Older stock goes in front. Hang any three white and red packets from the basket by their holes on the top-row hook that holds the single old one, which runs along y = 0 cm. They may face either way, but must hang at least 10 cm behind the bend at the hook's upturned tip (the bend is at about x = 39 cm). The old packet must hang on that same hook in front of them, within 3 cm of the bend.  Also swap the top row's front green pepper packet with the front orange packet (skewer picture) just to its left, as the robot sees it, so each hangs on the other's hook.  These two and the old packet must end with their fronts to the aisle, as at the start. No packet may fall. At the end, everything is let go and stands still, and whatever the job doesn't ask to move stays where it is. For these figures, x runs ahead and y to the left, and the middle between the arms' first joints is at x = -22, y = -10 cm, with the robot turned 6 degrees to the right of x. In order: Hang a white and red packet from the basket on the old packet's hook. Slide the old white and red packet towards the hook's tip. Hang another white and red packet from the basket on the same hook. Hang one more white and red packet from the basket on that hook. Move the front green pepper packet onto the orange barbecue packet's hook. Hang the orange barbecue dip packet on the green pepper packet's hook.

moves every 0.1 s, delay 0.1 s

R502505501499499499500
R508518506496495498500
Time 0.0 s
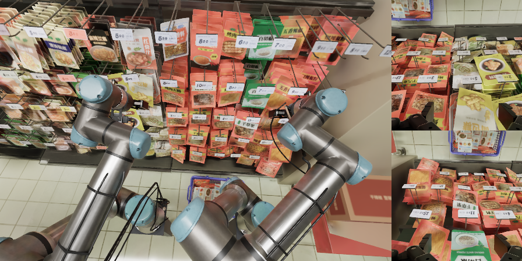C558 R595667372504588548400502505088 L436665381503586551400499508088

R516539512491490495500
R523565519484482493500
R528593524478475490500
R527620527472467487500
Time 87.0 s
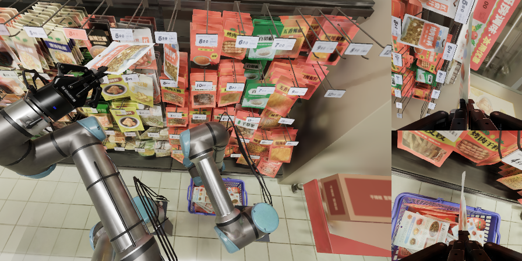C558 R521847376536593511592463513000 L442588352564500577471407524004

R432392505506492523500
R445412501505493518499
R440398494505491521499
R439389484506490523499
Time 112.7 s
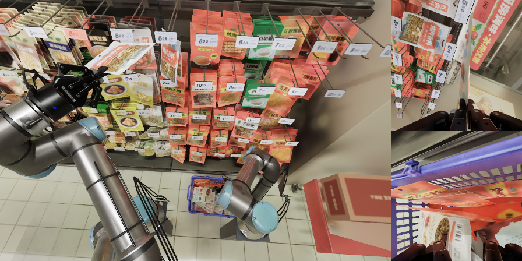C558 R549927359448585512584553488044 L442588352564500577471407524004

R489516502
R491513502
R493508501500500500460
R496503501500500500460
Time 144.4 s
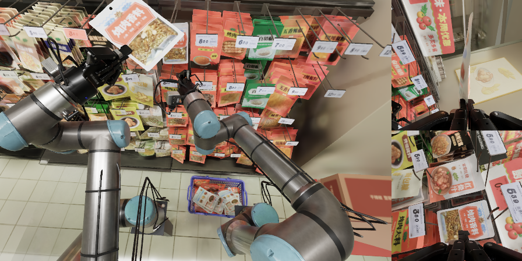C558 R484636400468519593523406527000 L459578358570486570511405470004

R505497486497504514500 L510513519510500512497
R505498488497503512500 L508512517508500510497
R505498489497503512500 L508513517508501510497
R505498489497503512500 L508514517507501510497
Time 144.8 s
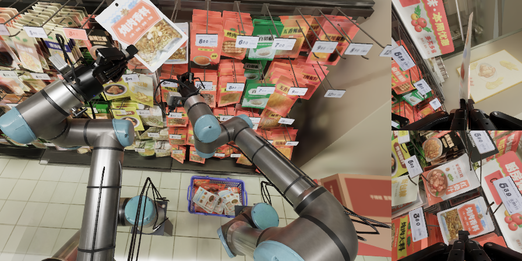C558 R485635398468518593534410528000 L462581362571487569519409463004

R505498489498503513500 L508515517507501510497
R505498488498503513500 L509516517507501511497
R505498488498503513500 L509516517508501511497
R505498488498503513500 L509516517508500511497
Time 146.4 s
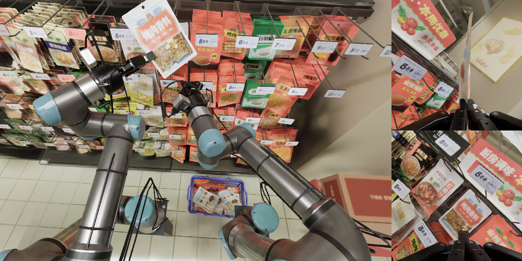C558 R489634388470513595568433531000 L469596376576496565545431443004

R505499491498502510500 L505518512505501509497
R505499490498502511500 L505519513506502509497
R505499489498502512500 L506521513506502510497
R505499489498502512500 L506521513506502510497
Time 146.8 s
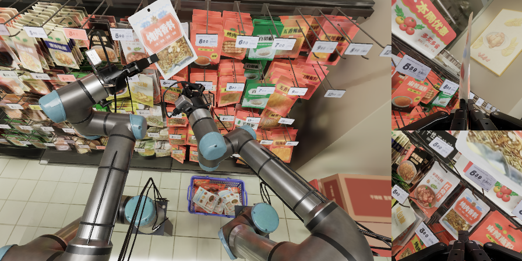C558 R491634386470512595574440531000 L470600379577499564549438439004

R505499491498502510500 L505518511506502509497
R505499491498502511500 L505519511506502509497
R505499491498502511500 L504519511506502509497
R505499490498502512500 L504521511506502509497
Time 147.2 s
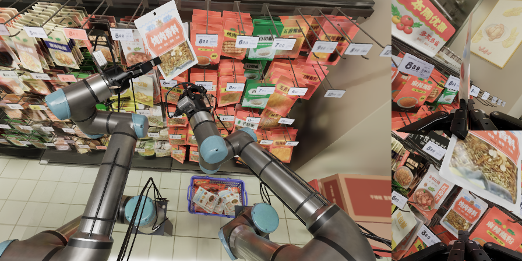C558 R492634384471511595579447530000 L471605382578502563553445436004

R505499490498502512500 L504521511506502510497
R506499489498502512500 L504522511506502510497
R505499491498502510500 L503518509505502508497
R505499491498502510500 L503519509505502508497
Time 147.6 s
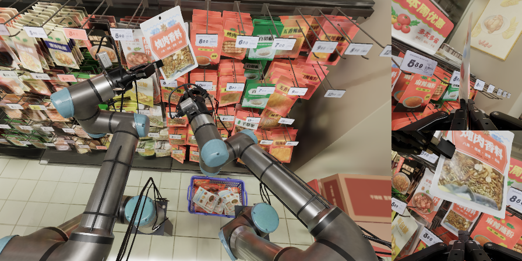C558 R492634382471510595584455530000 L472609384579504562556452432004

R505499491498502511500 L502520509506503508497
R505499490498502511500 L501522509506503509497
R506500490498502512500 L501523510507503510497
R506500489498502513500 L500523510507503510497
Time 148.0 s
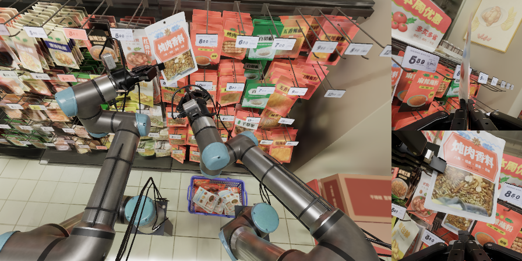C558 R494634379472509596589464529000 L473614387580507560557460429004

R505500491498501510500 L500519508505503508497
R505500491498501510500 L499519507506503508497
R505500491498501511500 L498520507506503508497
R506500491498502512500 L498521507507503509497
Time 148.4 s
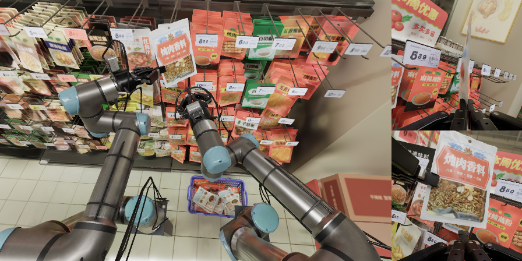C558 R495634377472508596592473529000 L473619389581510558558468425004

R506500490498502513500 L497523508507503510497
R506500490498502513500 L497524508507504510497
R507500489498502513500 L495524507507504510497
R507500489498502513500 L493524506508504510497
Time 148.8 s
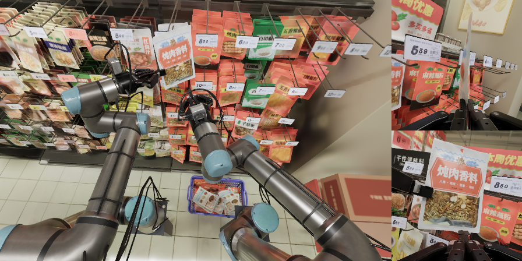C558 R496634375473507596595483528000 L472624390581513557558478422004

R507500489498502513500 L492524506508504509497
R507500489498502513500 L491523505508504509497
R507500489498502513500 L491523505508505509497
R505500492499501510500 L488522504508505509497
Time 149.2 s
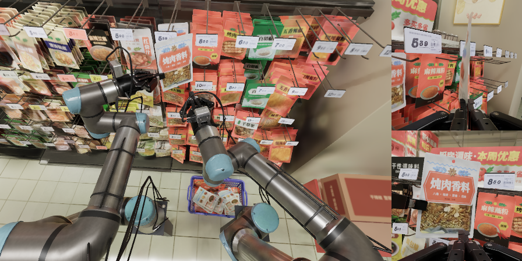C558 R497634373474506596596492527000 L470629391582515555557486419004

R504500494499501507500 L486520503509505508497
R502500496500500504500 L484519502509504508497
R502500498 L483518501509504507497
L483517500509504507497
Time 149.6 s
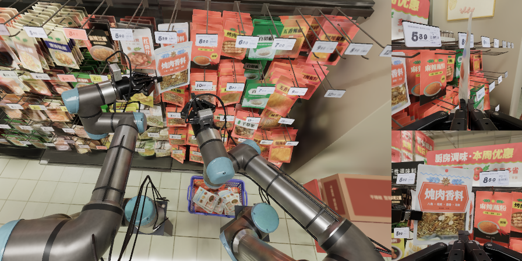C558 R498634372474505596597499526000 L467634392583517553554496416004

L485515500508504506497
L485512499507503505497
L486509498506502503497
L486507498505502503497
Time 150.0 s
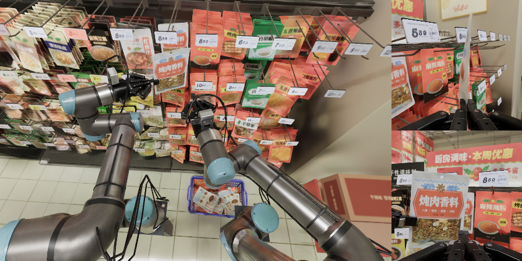C558 R499634371474505596596500526000 L463638392584518552552506415004

L487505497505502502497
L487504497505501502497
L488504497504501502497
L489504498504501501497
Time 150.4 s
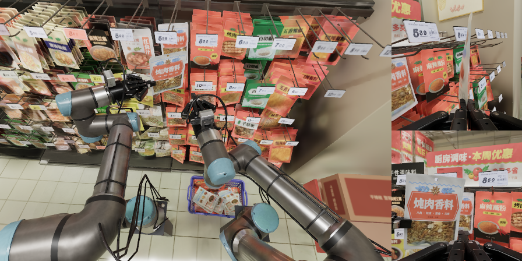C558 R499634371474505596596500526000 L460639391584517551550511414004

L490503498503501501497
L491503498503501501497
L492502498
L493503499502501501497
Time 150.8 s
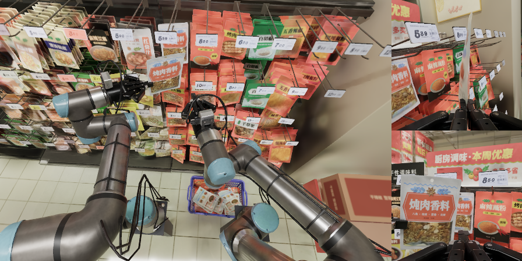C558 R499634371474505596596500526000 L458639391584516551550513414004

L494502499
L495502499502501501497
L495502499
L495502499
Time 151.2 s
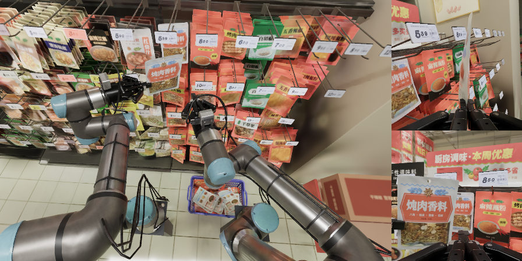C558 R499634371474505596597500526000 L456640391585516551549515414004

L495501499502500501497
L496501499
L496501499
L496502499502500500497
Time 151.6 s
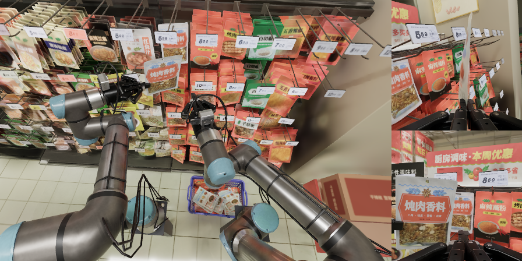C558 R499634371474505596596500526000 L455640390584516551549517414004

L496502499
L496502499
L496502499501501500497
L496502499501501501497
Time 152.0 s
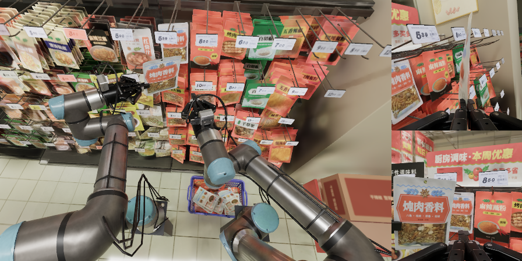C558 R499634371474505596596500526000 L454640390585515551549518414004

L496501500
L497501500
hold
hold
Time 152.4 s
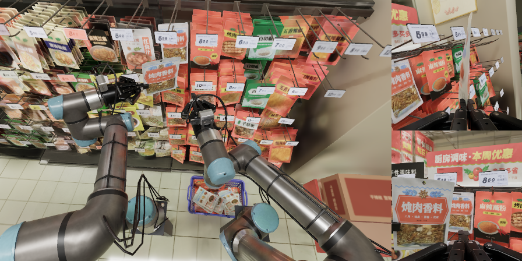C558 R499634371474505596596500526000 L454641390585516551548519414004

hold
hold
L500499506503501501497
L500499512505501502497
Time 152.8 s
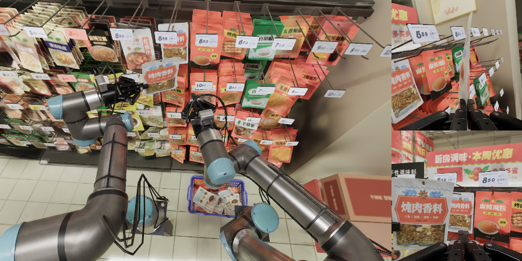C558 R499634371474505596596500526000 L453641390585516551548519414004

L499499518507502502497
L500500521508503503497
L500500523509503503497
L500500524509503504497
